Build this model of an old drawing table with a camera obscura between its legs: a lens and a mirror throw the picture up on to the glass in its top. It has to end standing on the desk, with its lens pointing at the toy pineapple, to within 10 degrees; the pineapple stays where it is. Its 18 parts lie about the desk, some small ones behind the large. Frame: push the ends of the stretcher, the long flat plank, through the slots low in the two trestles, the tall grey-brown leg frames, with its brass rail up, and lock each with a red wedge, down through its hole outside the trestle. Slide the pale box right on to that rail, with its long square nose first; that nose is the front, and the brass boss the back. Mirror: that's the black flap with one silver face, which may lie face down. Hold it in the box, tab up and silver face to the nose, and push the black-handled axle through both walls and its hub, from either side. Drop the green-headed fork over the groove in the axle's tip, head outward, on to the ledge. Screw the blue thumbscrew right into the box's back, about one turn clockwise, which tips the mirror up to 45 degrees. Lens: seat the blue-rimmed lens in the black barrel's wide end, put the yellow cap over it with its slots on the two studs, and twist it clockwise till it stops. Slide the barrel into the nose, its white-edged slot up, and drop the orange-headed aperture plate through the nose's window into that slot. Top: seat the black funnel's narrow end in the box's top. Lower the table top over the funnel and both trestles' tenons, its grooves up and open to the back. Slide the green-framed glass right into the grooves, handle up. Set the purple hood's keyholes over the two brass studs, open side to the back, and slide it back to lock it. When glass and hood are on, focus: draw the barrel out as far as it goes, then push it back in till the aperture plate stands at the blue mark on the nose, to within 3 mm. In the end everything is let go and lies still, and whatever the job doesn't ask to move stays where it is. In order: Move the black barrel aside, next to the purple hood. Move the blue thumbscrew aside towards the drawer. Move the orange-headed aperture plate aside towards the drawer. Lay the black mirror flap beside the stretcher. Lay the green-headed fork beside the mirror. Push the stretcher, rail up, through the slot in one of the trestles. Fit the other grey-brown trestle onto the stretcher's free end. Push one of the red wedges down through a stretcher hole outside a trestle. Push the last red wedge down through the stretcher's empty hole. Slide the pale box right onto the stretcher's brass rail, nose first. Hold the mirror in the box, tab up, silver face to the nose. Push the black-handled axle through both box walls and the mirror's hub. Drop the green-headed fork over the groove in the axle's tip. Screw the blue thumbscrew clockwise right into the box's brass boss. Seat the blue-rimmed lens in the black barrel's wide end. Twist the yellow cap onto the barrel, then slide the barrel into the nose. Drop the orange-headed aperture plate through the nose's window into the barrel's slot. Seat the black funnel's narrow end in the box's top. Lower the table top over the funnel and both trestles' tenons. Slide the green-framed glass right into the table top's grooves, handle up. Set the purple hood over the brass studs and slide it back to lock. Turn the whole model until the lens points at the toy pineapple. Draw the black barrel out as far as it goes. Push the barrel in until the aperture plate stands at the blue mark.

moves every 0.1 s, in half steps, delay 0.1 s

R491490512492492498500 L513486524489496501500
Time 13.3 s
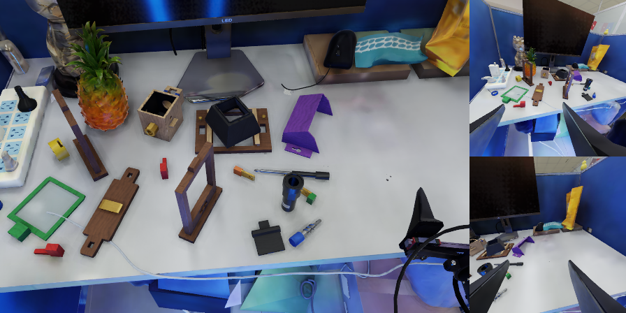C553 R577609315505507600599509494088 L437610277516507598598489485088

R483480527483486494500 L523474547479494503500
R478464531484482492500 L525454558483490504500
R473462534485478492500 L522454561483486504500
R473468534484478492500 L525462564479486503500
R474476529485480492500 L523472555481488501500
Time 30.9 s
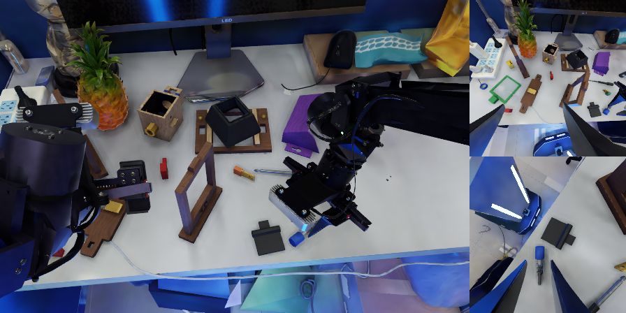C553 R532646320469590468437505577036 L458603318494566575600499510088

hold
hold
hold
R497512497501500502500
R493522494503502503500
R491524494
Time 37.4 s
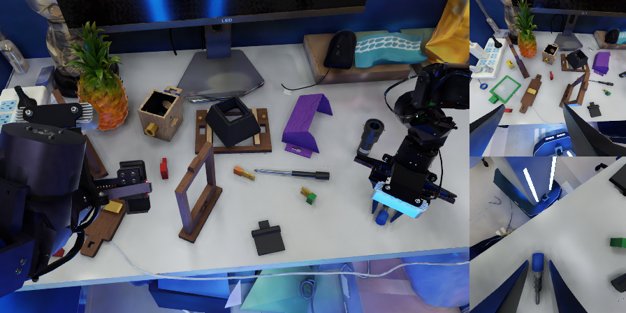C553 R571648332475589461416500554031 L458603318494566575600499510088

R468478511498524483500
R450494512501532480500
R446498519507536479500
R447502522509540480500
R445504523509542482500
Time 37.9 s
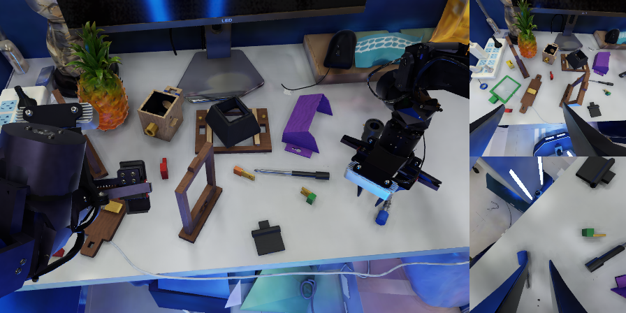C553 R559646336480593469431509572031 L458603318494566575600499510088

R444502525508544484500
R444502525510544486500
R445502523512546486500
R445502523511546488500
R442502525510546492500
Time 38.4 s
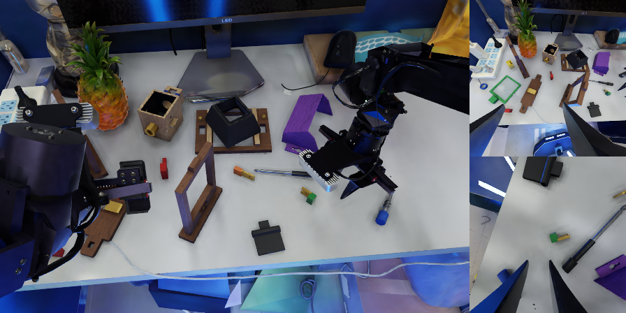C553 R547646340482596481455509589031 L458603318494566575600499510088

R444500527512546495500
R442500526511546497500
R442500526511546499500
R442500526510546502500
R442500526511546505500
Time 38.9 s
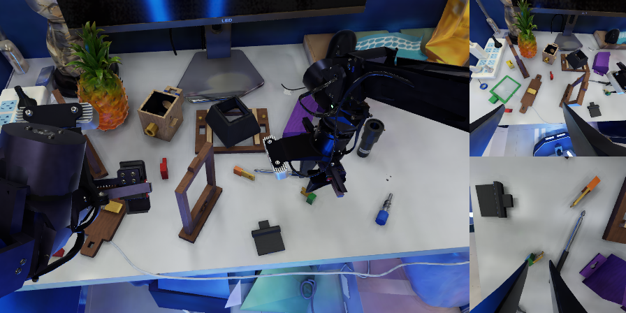C553 R534647344480598494486504599031 L458603318494566575600499510088

R440500526511546507500
R439498528510544509500
R439496530508544510500
R441498530507544512500
R459500523506530508500
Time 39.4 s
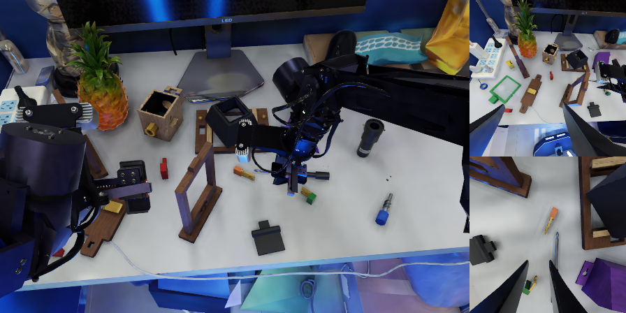C553 R520646348475597506518499598031 L458603318494566575600499510088

R464502520504528509500
R464502520504526509500
R462502521503526511500
R471500517504518509500
R478500515504516507500
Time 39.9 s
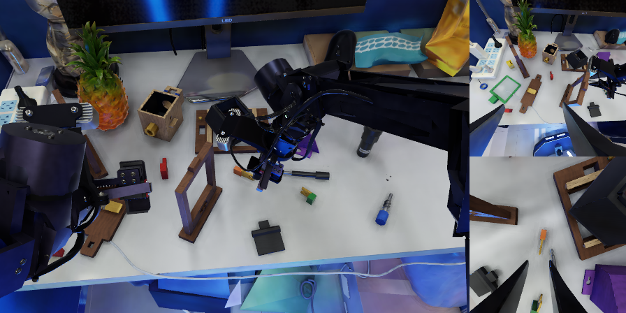C553 R513646351471595512536499593031 L458603318494566575600499510088

R478500515502514507500
R476502513502514507500
R478502513502512507500
R478500515502512507500
R478502513502512507500
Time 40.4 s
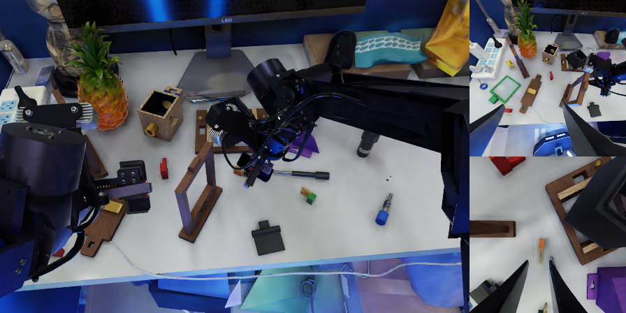C553 R510647352469594515544500590031 L458603318494566575600499510088

R478500513504512507500
R484500513504508507500
R492500508
R494500507
R494498507
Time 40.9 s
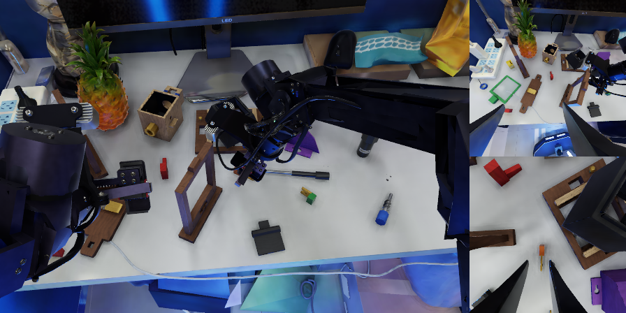C553 R508647353468593517548501588031 L458603318494566575600499510088

R494498509
R496498509
R496498507
R497500503
hold
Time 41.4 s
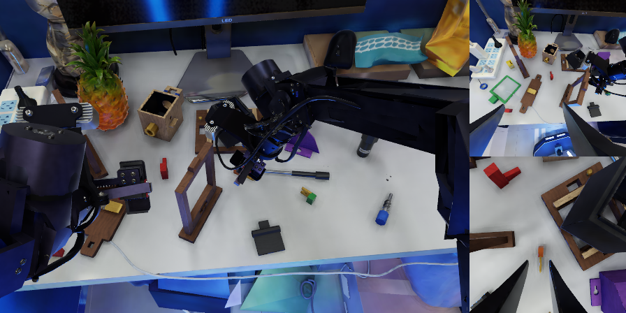C553 R507647353467593518548500588031 L458603318494566575600499510088

hold
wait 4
R495512503
R493520504
R493524504
R493518504
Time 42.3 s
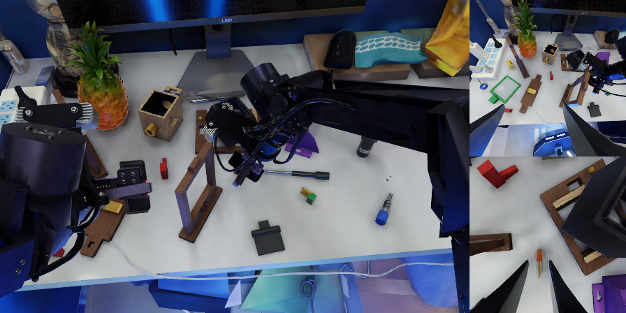C553 R507650354466593518549501587031 L458603318494566575600499510088

R493514504
R493514502
R493512502
R493512502
R495510503
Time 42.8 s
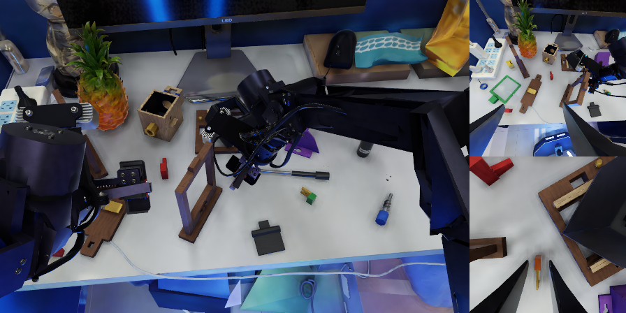C553 R505653355466593518548501587031 L458603318494566575600499510088

R498506501500502498469
R498500501500502498469
R498500500500500498483
R502500499500500498493
R502502499500500498493
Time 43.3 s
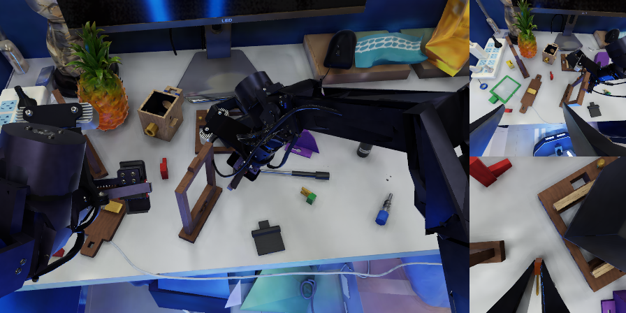C553 R505654355466592518549501587008 L458603318494566575600499510088

R502502499500500498493
hold
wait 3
R509478498
R516456500499498498493
R542454498500492494493
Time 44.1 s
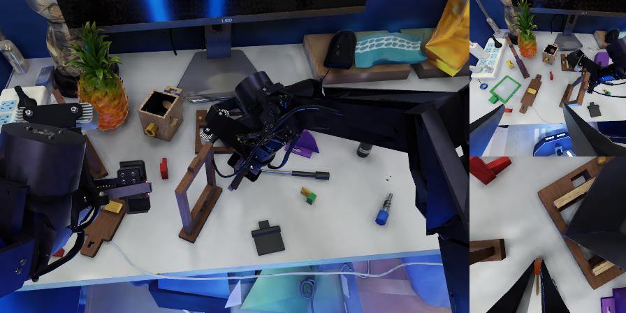C553 R506652354468593517549501587008 L458603318494565575600499510088

R564462502500488494493
R577476499498486491493
R576484493498486493493
R574484492499486496493
R572484492499486498493
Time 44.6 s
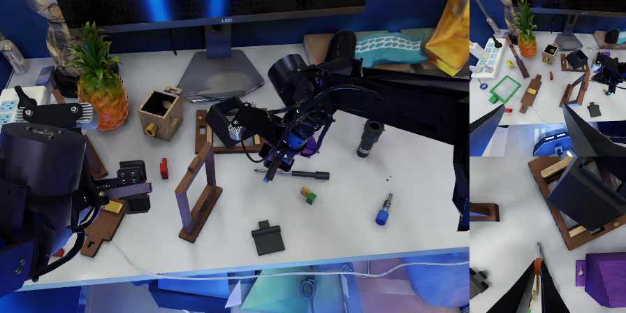C553 R523647354473595514541499591008 L458603318494565575600499510088

R544486497498490500493
R544488497498490500493
R553490493498488501493
R574488494498488501493
R550490496498492501493
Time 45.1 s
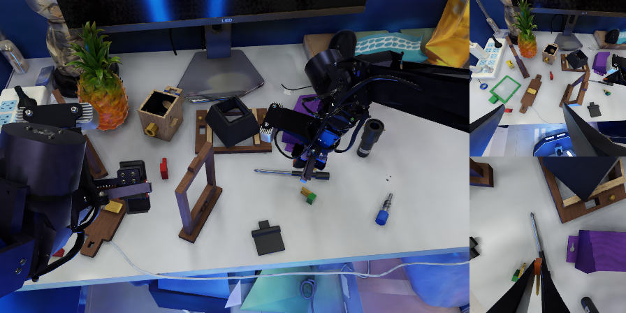C553 R539645353475596510535499594009 L458603318494565575600499510088

R543492494498490501493
R551492492497488503493
R574490494498488501493
R549492494500492502493
R543492492499490504493
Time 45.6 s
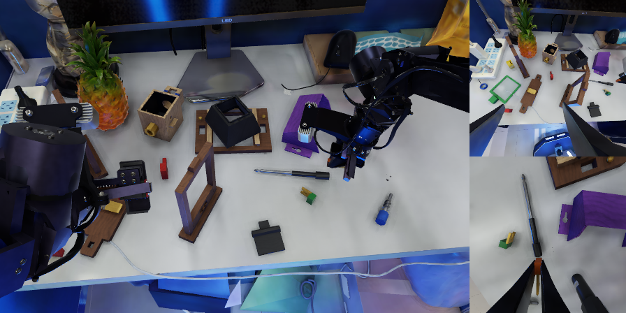C553 R552644352475597507529500596009 L458603318494565575600499510088

R551494492499488506493
R574494494499490504493
R547494495499492504493
R541494494499490506493
R551494494499488506493
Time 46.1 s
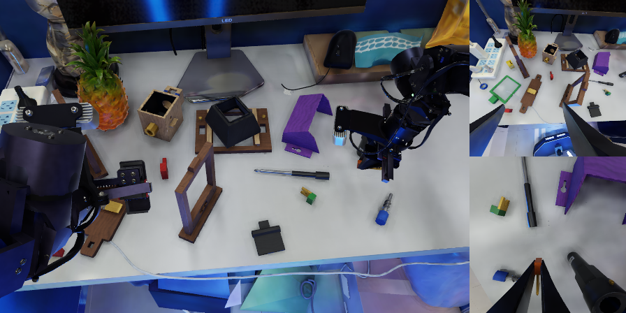C553 R565644351474596505523501597009 L458603318494565575600499510088

R574498494499490506493
R576502493499490506493
R570502491498488508493
R570502493498488508493
R541500494498490508493
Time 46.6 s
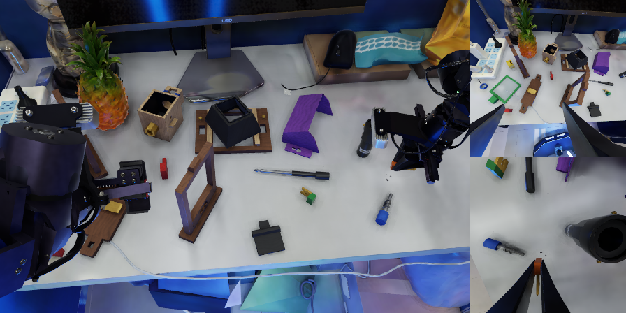C553 R584645350472596502517502599009 L458603318494565575600499510088

R541502494500490508493
R551502494499490510493
R572506494499490510493
R575508490501488511493
R560508491503488513493
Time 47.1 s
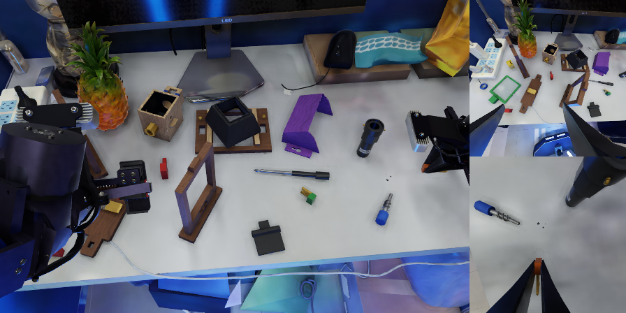C553 R598646350469595501511502599009 L458603318494565575600499510088

R551506494503490511493
R538504495501490511493
R519502497500494508493
R509508496500496508493
R507512498502498507493
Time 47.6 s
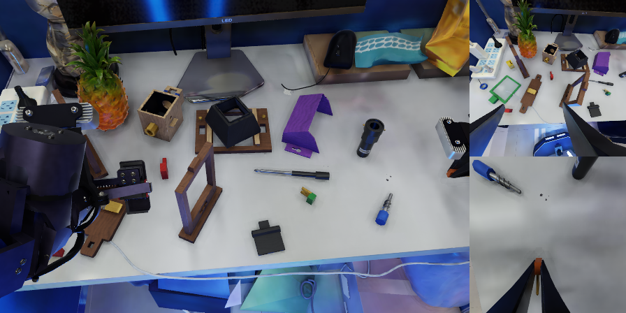C553 R607648349465594500505501600009 L458603318494565575600499510088

R509516498502498507493
R508514500500498506493
R506514500500498506493
R502508500
R500508500
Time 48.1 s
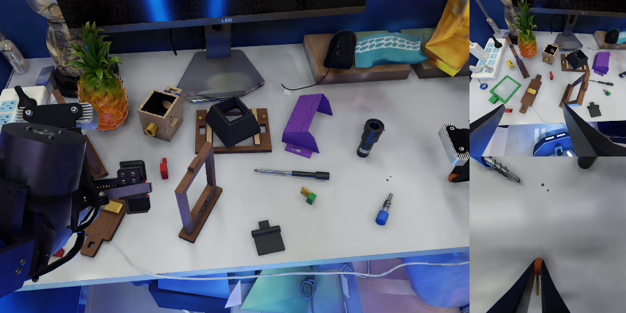C553 R610652349464593500503501600009 L458603318494565575600499510088

R498510501
R496510499
R496506499
R496502499
R496500499
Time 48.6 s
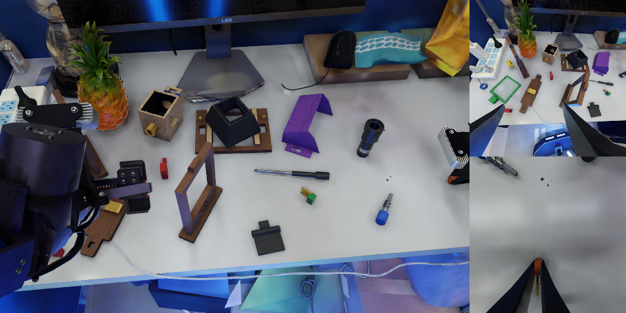C553 R610654349464593501503500600009 L458603318494565575600499510088

R496500499
R496500499
R496498499
R496498499
hold
hold
